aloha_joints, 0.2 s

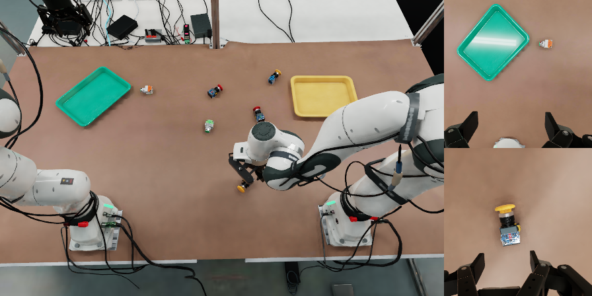R joints 38 -3 33 -155 3 152 -61, 137 -145 98, 0 0 -100, 78 63 0, 66. L joints 0 -5 -6 -94 2 87 -11, 513 491 484, -5 4 -100, 9 -100 -5, 89. Camera -245 -17 1117, 44 0 -90, -1 -100 -1
[-0.005, -0.079, -0.104, -1.635, 0.042, 1.517, -0.194, 1.00, 0.658, -0.061, 0.572, -2.706, 0.053, 2.655, -1.056, 0.74]

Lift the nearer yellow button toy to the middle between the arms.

[-0.005, -0.079, -0.104, -1.635, 0.042, 1.517, -0.194, 1.00, 0.654, -0.014, 0.573, -2.699, -0.008, 2.690, -0.997, 0.74]
